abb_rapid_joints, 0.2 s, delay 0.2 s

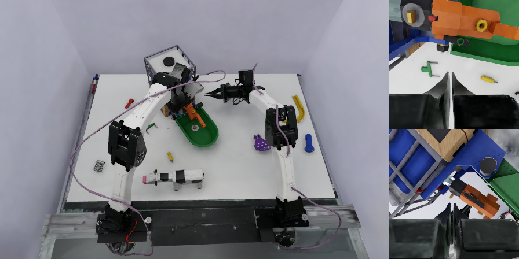R joints 11 144 114 -13 -59 96, 532 -39 134, 21 91 -35, -72 -9 -68, 0. L joints -28 122 119 -65 1 24, 423 103 158, 33 -19 -92, -76 -63 -14, 0. Camera -169 60 981, 52 -3 -86, -3 -100 2
T_ROB_R: MoveAbsJ [10.9,144.2,114.1,-13.0,-59.4,95.8], vmax, fine, tool0;
T_ROB_R: g_MoveTo 0.0;
T_ROB_L: MoveAbsJ [-28.4,122.4,119.5,-65.0,0.9,24.5], vmax, fine, tool0;
T_ROB_L: g_MoveTo 0.0;

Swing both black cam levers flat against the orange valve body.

T_ROB_R: MoveAbsJ [12.8,147.5,118.1,-13.2,-62.0,96.7], vmax, fine, tool0;
